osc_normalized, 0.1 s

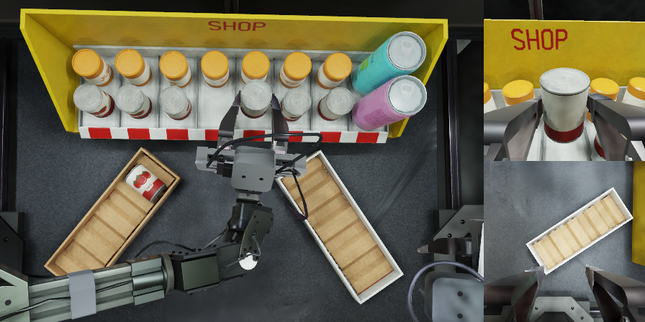R 26 -260 216, -1 34 -94, 100 0 -1, 48. L 263 -36 179, 97 -10 -21, -9 -100 2, 40. Camera 149 -2 708, 5 -3 -100, 0 -100 3

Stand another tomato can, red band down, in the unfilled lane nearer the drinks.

[0.000, 0.000, 0.000, 0.000, 0.000, 0.000, -0.76, 0.000, 0.002, -0.063, -0.004, 0.005, 0.002, -0.05]
